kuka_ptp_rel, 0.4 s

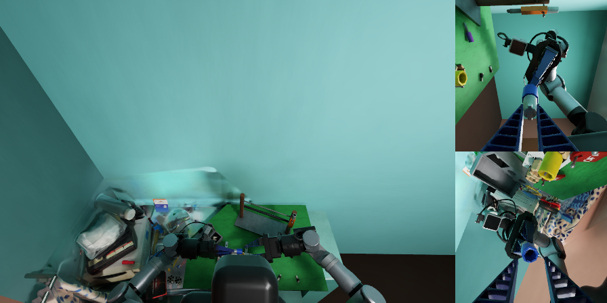R joints -27 -62 28 -103 -136 59 -21, 311 -61 248, 0 95 -32, -90 -14 -41, 35. L joints -24 48 -30 -95 141 60 98, 312 7 245, 1 -100 0, -1 0 100, 18. Camera -65 0 1267, 71 3 -71, 2 -100 -2

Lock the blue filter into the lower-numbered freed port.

R: PTP_REL {A1 4.30, A2 10.17, A3 -4.50, A4 9.91, A5 -3.66, A6 9.38, A7 -21.46}
R: GRIP(35.8)
L: GRIP(0.0)
